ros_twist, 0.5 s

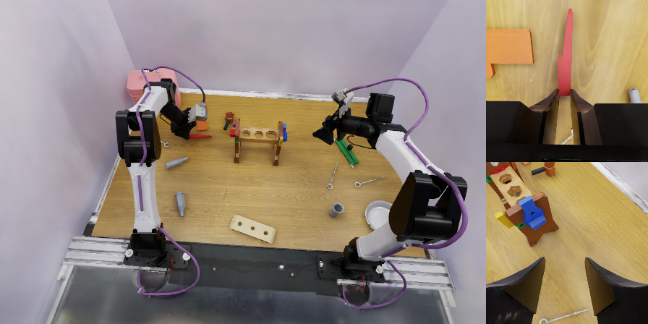R 408 -205 189, 55 73 -41, 80 -60 1, 58. L 468 285 34, 8 -49 -87, -99 -15 0, 16. Camera -171 36 843, 54 2 -84, 6 -100 2

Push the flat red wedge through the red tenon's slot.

right_twist: {linear: {x: 0.003, y: 0.018, z: -0.039}, angular: {x: -0.01, y: 0.04, z: 0.40}}
right_gripper: {position: 0.058}
left_twist: {linear: {x: 0.013, y: -0.017, z: 0.123}, angular: {x: 0.03, y: -0.15, z: 0.07}}
left_gripper: {position: 0.000}
